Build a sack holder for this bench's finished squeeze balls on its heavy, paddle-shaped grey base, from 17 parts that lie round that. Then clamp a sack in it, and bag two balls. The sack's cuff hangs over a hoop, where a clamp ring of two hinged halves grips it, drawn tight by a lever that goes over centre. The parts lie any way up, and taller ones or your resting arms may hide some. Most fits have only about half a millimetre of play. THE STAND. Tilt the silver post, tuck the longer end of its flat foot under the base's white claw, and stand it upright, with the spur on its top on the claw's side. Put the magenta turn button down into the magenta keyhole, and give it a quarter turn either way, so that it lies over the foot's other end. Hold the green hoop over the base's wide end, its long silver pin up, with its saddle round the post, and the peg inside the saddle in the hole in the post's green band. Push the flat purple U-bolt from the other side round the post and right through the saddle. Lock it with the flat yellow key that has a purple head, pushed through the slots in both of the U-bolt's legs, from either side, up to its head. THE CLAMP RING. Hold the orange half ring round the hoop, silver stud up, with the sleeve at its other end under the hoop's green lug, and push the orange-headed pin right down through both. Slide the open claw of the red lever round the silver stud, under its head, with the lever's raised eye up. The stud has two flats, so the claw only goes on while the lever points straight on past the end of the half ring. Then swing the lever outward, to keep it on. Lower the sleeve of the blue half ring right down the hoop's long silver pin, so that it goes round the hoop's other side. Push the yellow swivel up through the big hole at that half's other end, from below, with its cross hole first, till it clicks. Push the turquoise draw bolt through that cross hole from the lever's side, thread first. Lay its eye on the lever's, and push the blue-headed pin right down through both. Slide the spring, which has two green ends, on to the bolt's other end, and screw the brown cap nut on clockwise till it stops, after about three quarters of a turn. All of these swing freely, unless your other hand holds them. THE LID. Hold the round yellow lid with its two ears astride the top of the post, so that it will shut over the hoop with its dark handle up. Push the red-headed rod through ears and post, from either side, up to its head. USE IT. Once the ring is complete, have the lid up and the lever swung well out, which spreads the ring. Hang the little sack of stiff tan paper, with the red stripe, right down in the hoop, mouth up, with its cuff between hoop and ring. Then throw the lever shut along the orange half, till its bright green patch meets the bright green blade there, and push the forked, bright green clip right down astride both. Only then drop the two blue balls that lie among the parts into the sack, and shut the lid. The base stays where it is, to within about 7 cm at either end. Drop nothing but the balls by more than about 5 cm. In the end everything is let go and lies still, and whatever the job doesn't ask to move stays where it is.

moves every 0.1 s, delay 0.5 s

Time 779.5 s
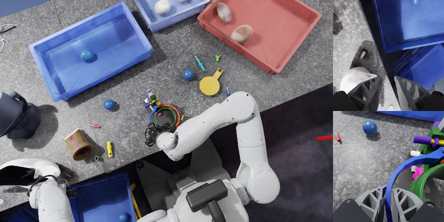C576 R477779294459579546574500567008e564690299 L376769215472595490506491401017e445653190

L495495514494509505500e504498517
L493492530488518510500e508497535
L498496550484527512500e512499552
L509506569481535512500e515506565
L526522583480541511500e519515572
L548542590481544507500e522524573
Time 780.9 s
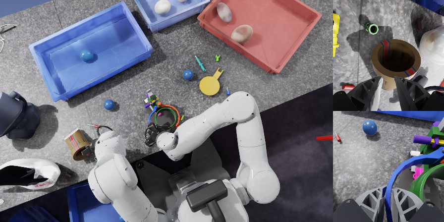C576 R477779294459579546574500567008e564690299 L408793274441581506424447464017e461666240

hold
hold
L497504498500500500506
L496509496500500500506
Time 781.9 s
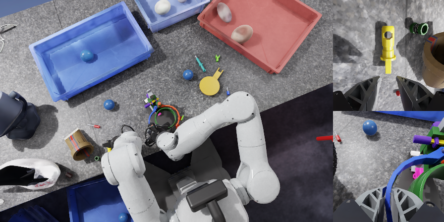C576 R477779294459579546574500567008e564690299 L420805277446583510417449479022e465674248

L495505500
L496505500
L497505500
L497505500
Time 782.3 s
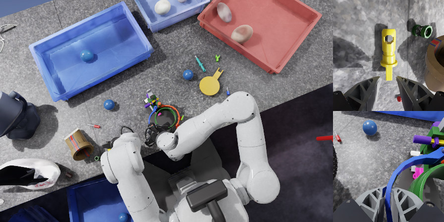C576 R477779294459579546574500567008e564690299 L419808277446584510417449479023e463677249

L497504501
L497504500
L498503500
L498503500
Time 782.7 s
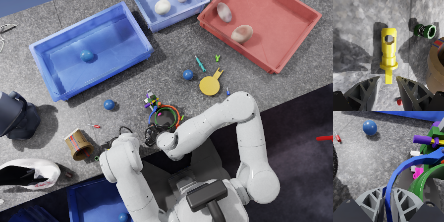C576 R477779294459579546574500567008e564690299 L417810277446584510417449478023e462679250

L497503501
L497503501
L497503500
L497503500
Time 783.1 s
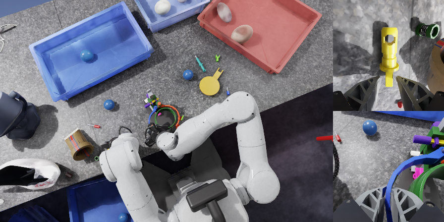C576 R477779294459579546574500567008e564690299 L417812277446584510417449478023e461680250

L497503500
L497504501
L498503501
L498501500500500500477
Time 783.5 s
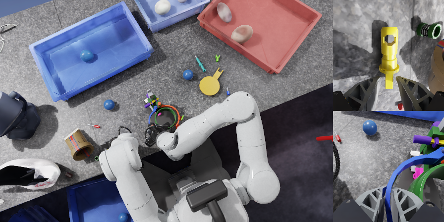C576 R477779294459579546574500567008e564690299 L416813277446584510417449478023e461681251

L499500500500500500477
L499500500500500500490
L499500500500500500490
L499500500500500500490
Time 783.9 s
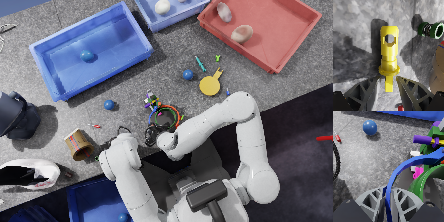C576 R477779294459579546574500567008e564690299 L415814277446584510417449478023e460683251

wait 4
L501494500
L501488500
L501485500
L501485500
L502484501
L501485501
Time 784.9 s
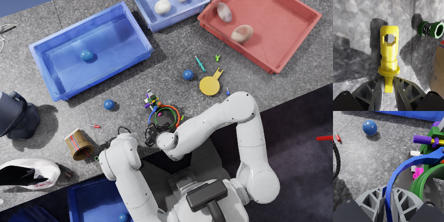C576 R477779294459579546574500567008e564690299 L415814277446584510417449478011e460682251

L504486501
L507487499
L509487500
L508486499
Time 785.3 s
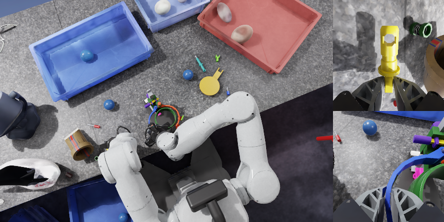C576 R477779294459579546574500567008e564690299 L415809277446584510417449478011e461678249

L508486500
L507487499
L508488499
L508487499
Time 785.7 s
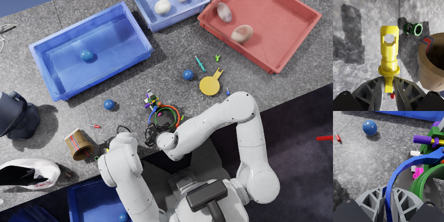C576 R477779294459579546574500567008e564690299 L416804277446584510417449478011e463673247

L509486500
L509486500
L509487499
L508488499
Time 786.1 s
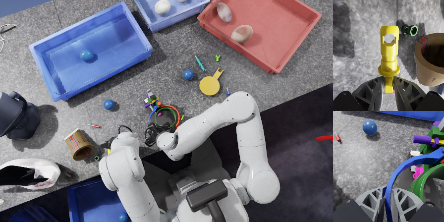C576 R477779294459579546574500567008e564690299 L420798276446584510417449478011e465668244

L505493500
L502497500
hold
hold
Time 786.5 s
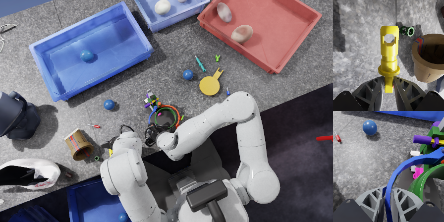C576 R477779294459579546574500567008e564690299 L422793275447584510416449478011e467664242

hold
L494495499501497500490e498498497
L476484496504490501490e491493489
L452469489508480502490e481487477
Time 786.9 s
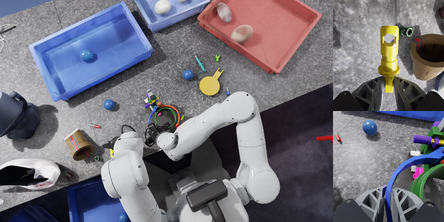C576 R477779294459579546574500567008e564690299 L424791275447584510416449479011e468661240

L434457478512471503490e473482464
L425453464515464501490e468481452
L427456448517459497490e465484441
L435466434518457493490e463489432
L450481427518457489490e464498427
L467498427518457484490e466508426
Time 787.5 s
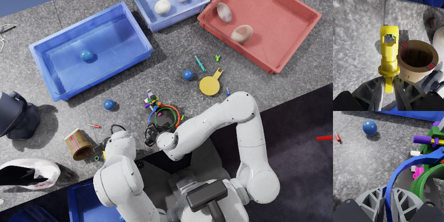C576 R477779294459579546574500567008e564690299 L408781270443582504427451453011e461658230

L485514435519461480490e470518429
L500526448518466479490e474526435
L512532462517471478490e478531444
L519533477515477479490e482533455
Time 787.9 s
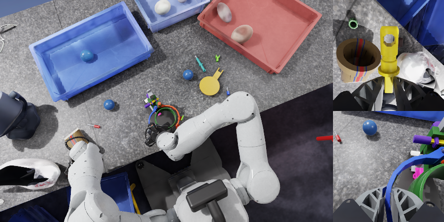C576 R477779294459579546574500567008e564690299 L382768244454588492467474409011e447655206

L520530488512483482490e486531466
L518523496509489486490e490525477
L511513499506494491490e494515487
L503504500503497497490e498506495
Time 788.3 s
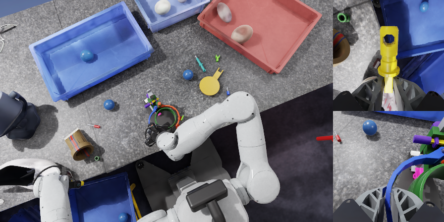C576 R477779294459579546574500567008e564690299 L382777222487599500513502401011e436663181

hold
hold
hold
hold
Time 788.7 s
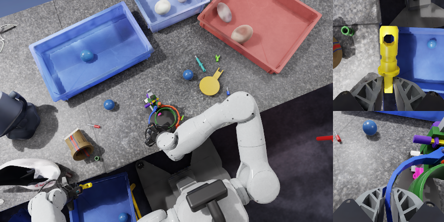C576 R477779294459579546574500567008e564690299 L390787219507599513531510406011e431672169

L503503501501499498490e498504498
L510511502503496493490e496512493
L521520504507493487490e492524487
L532528509510491482490e490535482
L544533518512490477490e488546483
L555534530514490472490e487555488
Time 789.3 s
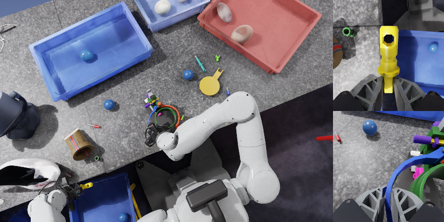C576 R477779294459579546574500567008e564690299 L390788220508599514533511406011e430675167

L564531542516493469490e488562496
L571525551516496469490e489566506
L575516558515499469490e491565516
L577506562515503470490e493561528
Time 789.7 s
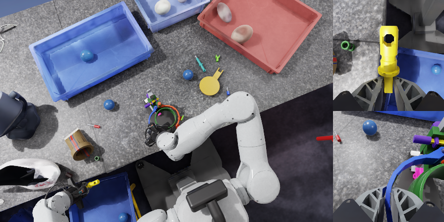C576 R477779294459579546574500567008e564690299 L401796223526593526545512412011e427685163

L575498561514506474490e496554536
L570491555512508478490e499545540
L562486546510509481490e501535541
L552486537508508486490e502525537
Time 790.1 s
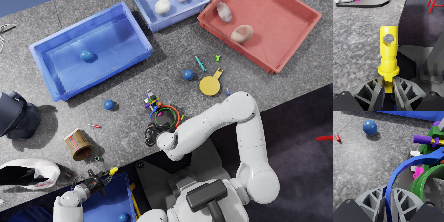C576 R477779294459579546574500567008e564690299 L429808241559565548558507419011e423710163

L538489526506507491490e502516529
L522492514503505495490e502509518
L507497505e501503507
hold
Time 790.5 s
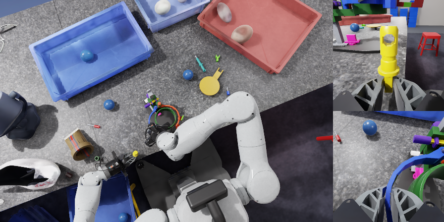C576 R477779294459579546574500567008e564690299 L462805267583524550551502414011e421732178

hold
hold
hold
L505501503
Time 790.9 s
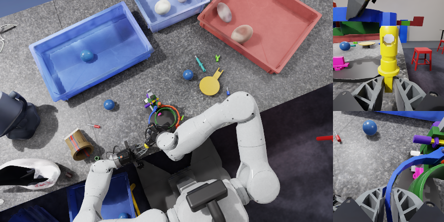C576 R477779294459579546574500567008e564690299 L473801274588514545545502411011e422737187

L511502506
L514502506
L514501505
L512502505
L511501505
L509501504
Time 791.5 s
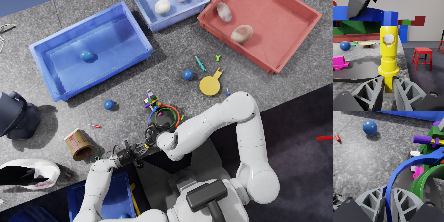C576 R477779294459579546574500567008e564690299 L474802275588515546546502411011e422738188

L508501503
L508501503
L508501503
L507501502
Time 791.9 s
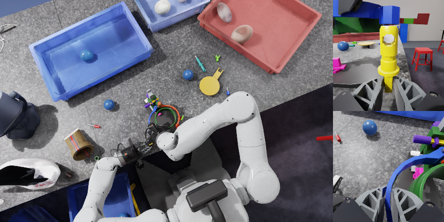C576 R477779294459579546574500567008e564690299 L479803278588514545546502411011e423739189

L506501502
L506501502
L506500502
L505500501
